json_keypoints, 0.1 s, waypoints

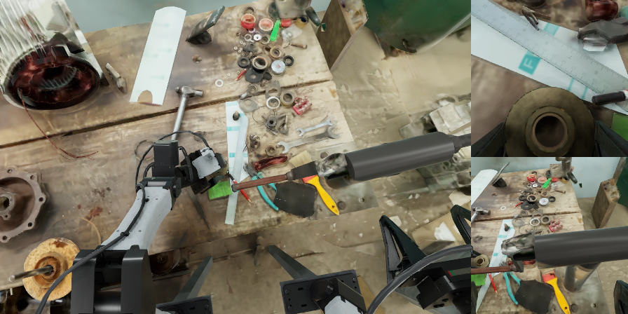R 189 -246 416, 83 0 -55, -2 -100 -3, 98. L 382 31 10, 21 -68 -70, -95 -31 1, 61. Camera 235 -4 757, 22 -4 -97, -16 -99 0
{"right": {"points": [88.6, -245.7, 482.2, 190.1, -186.8, 418.0, 187.4, -304.8, 414.0]}, "left": {"points": [356.4, 112.8, 94.6, 343.1, 18.8, 10.7, 420.5, 43.8, 9.8]}}

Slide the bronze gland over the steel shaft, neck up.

{"right": {"points": [88.7, -245.7, 482.2, 190.1, -186.7, 418.0, 187.4, -304.8, 414.0]}, "left": {"points": [356.2, 115.0, 98.2, 362.3, 27.4, 14.1, 400.2, 39.5, 13.6]}}
